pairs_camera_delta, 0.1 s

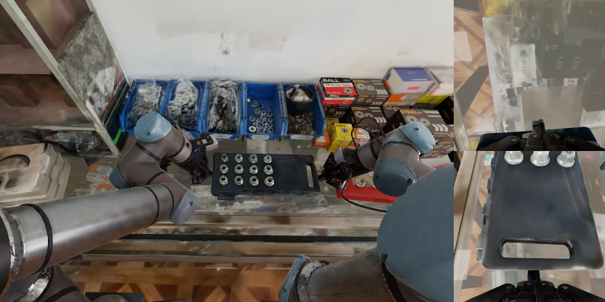R 321 92 782, -42 41 81, 4 -88 47, 0. L -62 77 786, 39 44 81, 4 -89 46, 0. Camera 759, 1 -54 -84

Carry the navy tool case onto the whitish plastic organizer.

R: position x=-24 y=+6 z=-11 rotation rx=-0.4 ry=-1.0 rz=+0.1 grip=+1 | L: position x=-18 y=+5 z=-14 rotation rx=+0.1 ry=+0.5 rz=-0.2
